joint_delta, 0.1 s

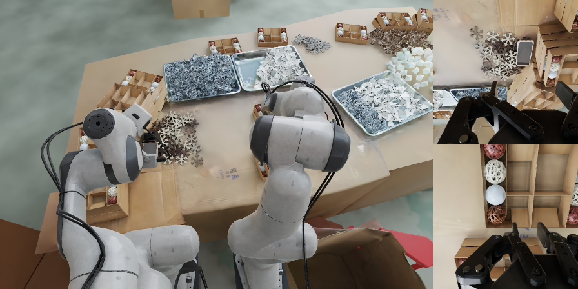R joints -7 13 -15 -128 5 140 -38, 507 -363 127, -1 2 -100, -20 98 2, 35. L joints 3 -62 7 -161 3 126 5, 347 230 387, 45 1 -89, -2 100 0, 88. Camera -158 -11 1125, 54 -2 -84, -7 -100 -2

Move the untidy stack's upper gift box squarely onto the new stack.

R501436486415469526502501
